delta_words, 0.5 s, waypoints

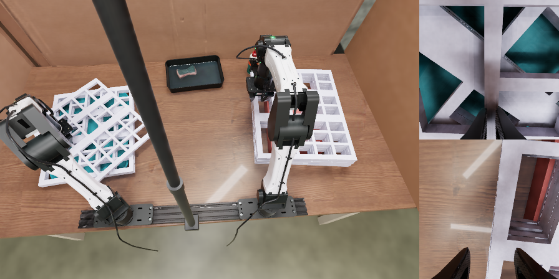R 172 705 545, -2 100 2, 100 2 7, 38. L -558 813 421, -1 100 5, 67 -3 74, 8. Camera 873, -1 88 47, 100 1 0

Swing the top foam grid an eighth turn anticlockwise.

R left 86 up 15 away 4 tipaway 2 tipright 1 open 1 L right 1 down 3 near 7 ccw 6 tipleft 2 close 8
